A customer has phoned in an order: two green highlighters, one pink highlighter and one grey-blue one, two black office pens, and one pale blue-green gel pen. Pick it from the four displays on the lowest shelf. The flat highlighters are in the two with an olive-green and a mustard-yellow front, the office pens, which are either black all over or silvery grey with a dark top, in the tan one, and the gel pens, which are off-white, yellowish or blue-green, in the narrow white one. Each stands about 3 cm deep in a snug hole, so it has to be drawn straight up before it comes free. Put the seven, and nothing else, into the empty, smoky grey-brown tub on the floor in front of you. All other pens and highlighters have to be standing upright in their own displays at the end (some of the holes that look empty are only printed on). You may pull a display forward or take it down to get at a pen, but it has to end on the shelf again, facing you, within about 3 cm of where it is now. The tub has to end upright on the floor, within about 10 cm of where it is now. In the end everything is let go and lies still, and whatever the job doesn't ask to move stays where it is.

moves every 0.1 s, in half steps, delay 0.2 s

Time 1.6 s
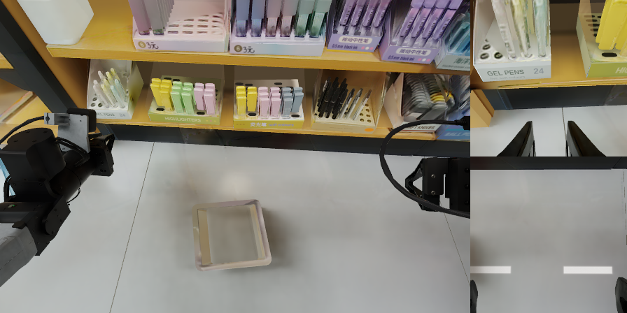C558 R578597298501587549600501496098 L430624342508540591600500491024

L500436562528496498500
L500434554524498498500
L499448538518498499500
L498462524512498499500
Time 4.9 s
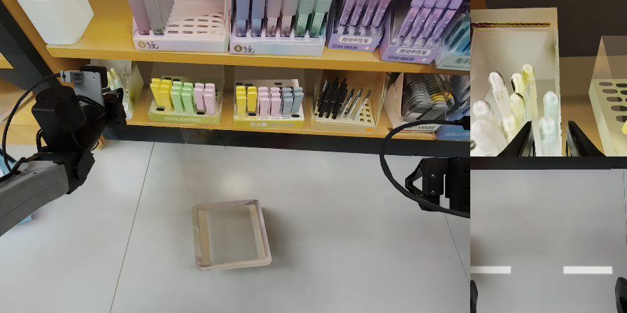C558 R578597298501587549600501496098 L431618369507524597600500492024

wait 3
L498502500500500500483
L498502500500500500483
L498500500500500500492
hold
hold
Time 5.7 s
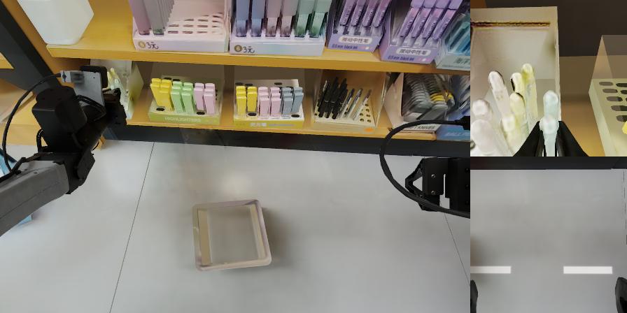C558 R578597298501587549600501496098 L431618369507524597600500492010

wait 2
L498488500494500500490
L498474500490500501490
L500454498490500501490
L500440494494500500490
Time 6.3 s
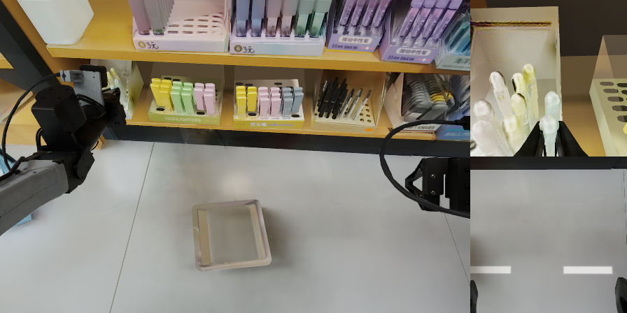C558 R578597298501587549600501496098 L430617369507525596600500493010

L499438490498500500490
L499436486504500500490
L499448484508500499490
L499464484508500499490
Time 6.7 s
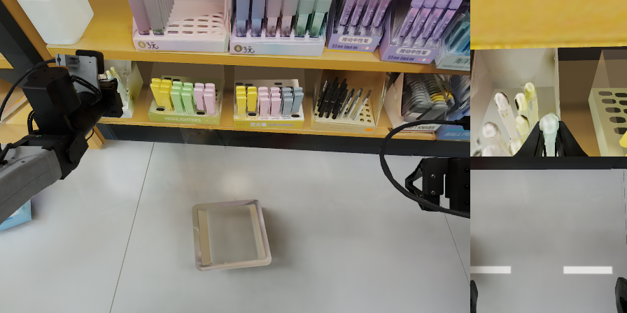C558 R578597298501587549600501496098 L431611371507529596600500492010

L499474486508500499490
L501478488506500500490
L501474488506502500490
L501472488506502500490
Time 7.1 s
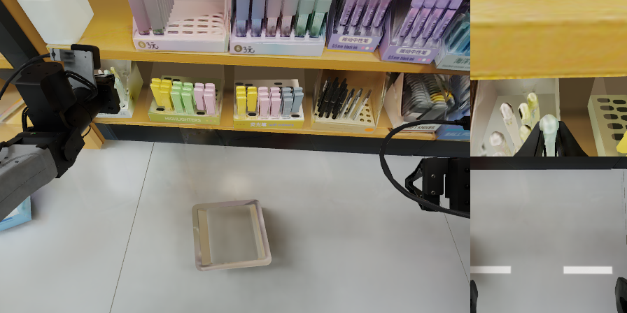C558 R578597298501587549600501496098 L430609371507527596600500493010

L501476488
L501482490
L503486492
L501486492
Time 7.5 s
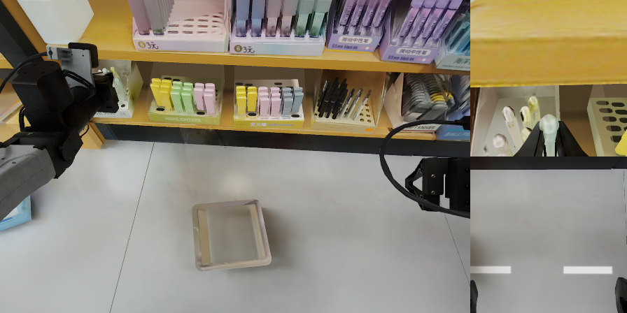C558 R578597298501587549600501496098 L430607370507526596600500492010

L501486492
L501488492
L502494494
L502502496
L500510498
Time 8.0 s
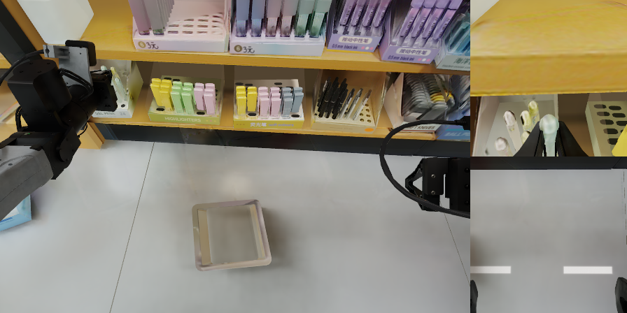C558 R578597298501587549600501496098 L430605370508524597600500492010

L500510500
L500506500
hold
hold
